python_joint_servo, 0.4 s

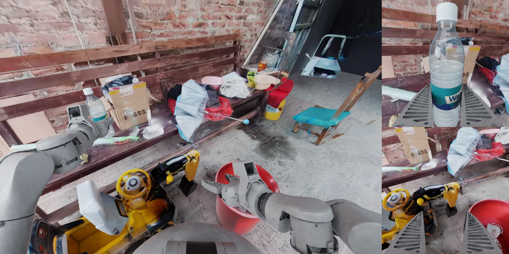R joints -56 -75 -34 -156 82 -18 -51, 398 -59 547, 69 37 -62, 37 -92 -14, 95. L joints 59 22 -22 -136 -53 57 34, 598 431 673, 90 25 -35, 30 -95 9, 67. Base. Camera 42 28 1059, 80 2 -59, 2 -100 0
right.servo_j([-0.973, -1.309, -0.590, -2.715, 1.439, -0.321, -0.882])
right.gripper.move(0.095)
left.servo_j([1.032, 0.388, -0.385, -2.366, -0.921, 0.991, 0.596])
left.gripper.move(0.067)
base.move(0.000, 0.000, 0.000)

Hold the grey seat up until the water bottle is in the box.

right.gripper.move(0.096)
left.servo_j([1.064, 0.362, -0.458, -2.408, -0.975, 1.042, 0.611])
left.gripper.move(0.026)
